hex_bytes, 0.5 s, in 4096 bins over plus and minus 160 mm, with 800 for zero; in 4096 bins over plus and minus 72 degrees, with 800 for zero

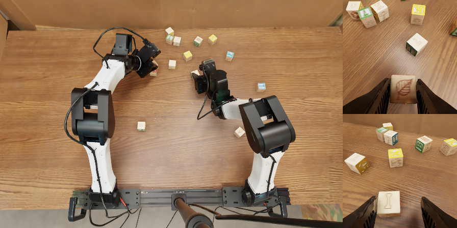R 123 847 475, -31 47 83, 94 1 34, 54. L -76 825 506, 56 72 41, 60 -1 -80, 29. Camera 893, 0 95 32, 100 0 0

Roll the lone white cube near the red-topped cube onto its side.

7EB8047FE8047F980072C3257166267CE7DE828C05
